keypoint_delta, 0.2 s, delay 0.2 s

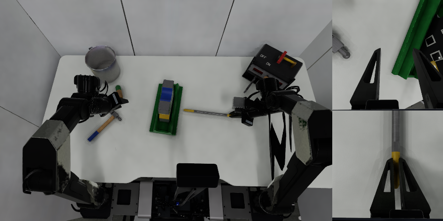R 262 799 315, -58 81 12, 16 -3 99, 10. L -184 725 335, 48 78 40, 77 -60 23, 43. Camera 824, -2 92 39, 100 2 0

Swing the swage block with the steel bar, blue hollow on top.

R501507498503502504500503484 L479515477507492502489487537
